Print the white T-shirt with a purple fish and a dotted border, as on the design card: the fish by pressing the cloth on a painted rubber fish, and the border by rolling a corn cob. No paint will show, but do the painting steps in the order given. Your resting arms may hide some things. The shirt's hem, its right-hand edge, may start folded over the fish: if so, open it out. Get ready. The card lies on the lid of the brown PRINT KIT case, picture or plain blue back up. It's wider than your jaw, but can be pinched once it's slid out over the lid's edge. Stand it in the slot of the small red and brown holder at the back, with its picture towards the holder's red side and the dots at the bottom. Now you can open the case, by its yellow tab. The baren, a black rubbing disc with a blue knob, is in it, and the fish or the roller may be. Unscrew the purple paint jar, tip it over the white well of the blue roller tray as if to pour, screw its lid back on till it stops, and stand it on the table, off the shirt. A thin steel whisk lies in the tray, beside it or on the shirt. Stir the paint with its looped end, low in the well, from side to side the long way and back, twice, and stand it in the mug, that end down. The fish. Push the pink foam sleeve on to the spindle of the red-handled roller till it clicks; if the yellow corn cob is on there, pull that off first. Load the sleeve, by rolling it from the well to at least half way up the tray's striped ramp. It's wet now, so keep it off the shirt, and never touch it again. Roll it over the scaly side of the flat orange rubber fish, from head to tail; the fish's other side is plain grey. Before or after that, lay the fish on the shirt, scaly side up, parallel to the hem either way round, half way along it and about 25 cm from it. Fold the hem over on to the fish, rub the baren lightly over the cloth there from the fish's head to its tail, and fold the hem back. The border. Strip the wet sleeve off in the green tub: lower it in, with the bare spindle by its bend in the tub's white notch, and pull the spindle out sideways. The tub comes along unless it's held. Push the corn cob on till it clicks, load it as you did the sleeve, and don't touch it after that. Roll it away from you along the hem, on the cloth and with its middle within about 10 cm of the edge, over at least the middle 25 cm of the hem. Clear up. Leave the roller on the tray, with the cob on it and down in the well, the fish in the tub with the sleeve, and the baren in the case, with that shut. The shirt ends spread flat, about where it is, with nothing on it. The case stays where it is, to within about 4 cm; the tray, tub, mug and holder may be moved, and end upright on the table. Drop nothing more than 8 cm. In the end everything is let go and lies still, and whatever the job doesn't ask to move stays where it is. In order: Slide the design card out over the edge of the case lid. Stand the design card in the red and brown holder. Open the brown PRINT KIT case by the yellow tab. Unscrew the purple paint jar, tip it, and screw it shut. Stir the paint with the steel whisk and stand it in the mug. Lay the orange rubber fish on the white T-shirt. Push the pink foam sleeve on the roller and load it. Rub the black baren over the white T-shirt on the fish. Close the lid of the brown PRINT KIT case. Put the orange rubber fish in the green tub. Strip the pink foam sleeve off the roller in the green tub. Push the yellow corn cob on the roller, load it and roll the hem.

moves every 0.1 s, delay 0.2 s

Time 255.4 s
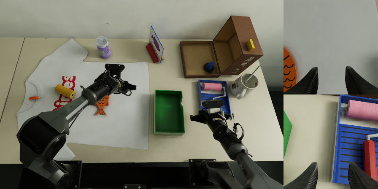C567 R580699322503574567600493503041 L487694344513592538599491489037

R504492550506508500500 L539507518
R508493549506510500500 L538507518500499499500
R510494548506510499500 L538507518500498499500
R511494547507511498500 L538507518
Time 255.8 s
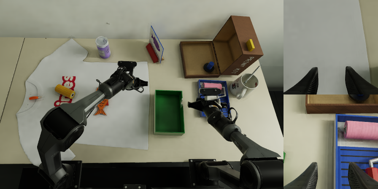C567 R581698337509572569600494494041 L500698351514592536599489490037

R513494546508512499500 L537506516500498499500
R515494546509512499500 L535505515500499499500
R515493546510512499500 L532504514500499499500
R517493546511512500500 L521501508
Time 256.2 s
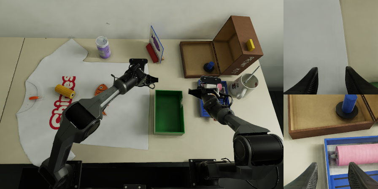C567 R586699351519567571598493480041 L512703357514592536599488492037

R517493543512511501500 L511498503
R516493539511510501500 L505495500
R513493532510507500500 L504493500
R510492527509505500500 L504494500
